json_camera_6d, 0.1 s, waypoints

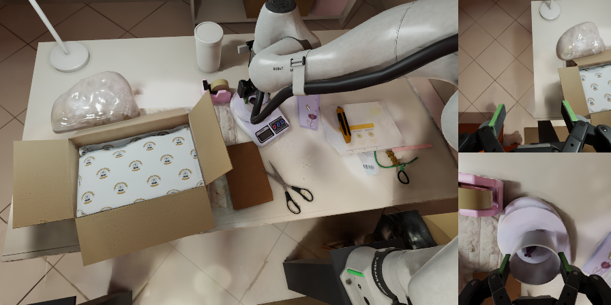R 94 -189 873, -6 41 91, 93 -32 20, 79. L -617 -5 381, -15 -11 98, 98 -12 14, 91. Camera 809, 8 -39 -92
{"right": {"position": [0.094, -0.189, 0.873], "rotation": [-0.374, -0.856, 0.356, 0.925, -0.320, 0.204], "gripper": 0.079}, "left": {"position": [-0.617, -0.005, 0.381], "rotation": [-0.105, -0.987, -0.124, 0.983, -0.122, 0.140], "gripper": 0.091}}

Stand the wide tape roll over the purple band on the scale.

{"right": {"position": [0.090, -0.190, 0.883], "rotation": [-0.364, -0.870, 0.334, 0.928, -0.308, 0.210], "gripper": 0.040}, "left": {"position": [-0.617, -0.005, 0.381], "rotation": [-0.105, -0.987, -0.124, 0.983, -0.122, 0.140], "gripper": 0.091}}
